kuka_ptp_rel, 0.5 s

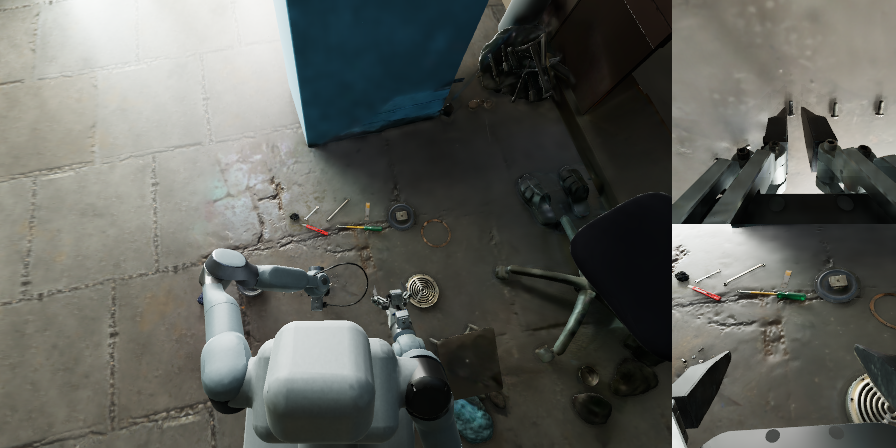R joints -115 72 28 122 11 -13 3, 296 -216 228, 80 11 -59, 14 -99 2, 101. L joints 5 -70 92 -84 38 -1 50, 283 55 22, 0 1 -100, 0 100 1, 12. Camera 77 -24 1554, 33 0 -94, 0 -100 0

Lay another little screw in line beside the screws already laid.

L: PTP_REL {A1 -5.25, A2 -5.83, A3 3.00, A4 7.67, A5 6.07, A6 -17.86, A7 -6.35}
L: GRIP(12.7)
